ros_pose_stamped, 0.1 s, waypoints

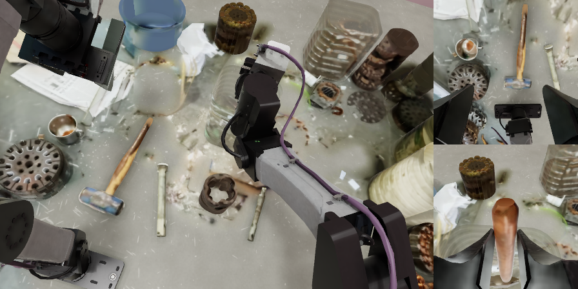R 482 -23 219, 100 0 -6, 0 -100 1, 28. L 280 276 298, 45 -1 -89, -1 -100 1, 87. Camera 0 17 709, 49 0 -87, 27 -95 15
right_pose: {position: {x: 0.4820, y: -0.0229, z: 0.2187}, orientation: {x: 0.729, y: 0.005, z: 0.685, w: 0.003}}
right_gripper: {position: 0.0276}
left_pose: {position: {x: 0.2798, y: 0.2759, z: 0.2975}, orientation: {x: 0.972, y: -0.004, z: 0.234, w: 0.006}}
left_gripper: {position: 0.0870}

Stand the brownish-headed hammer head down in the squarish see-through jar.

right_pose: {position: {x: 0.4817, y: -0.0231, z: 0.2220}, orientation: {x: 0.737, y: 0.013, z: 0.675, w: 0.002}}
right_gripper: {position: 0.0482}
left_pose: {position: {x: 0.2797, y: 0.2759, z: 0.2976}, orientation: {x: 0.972, y: -0.004, z: 0.234, w: 0.006}}
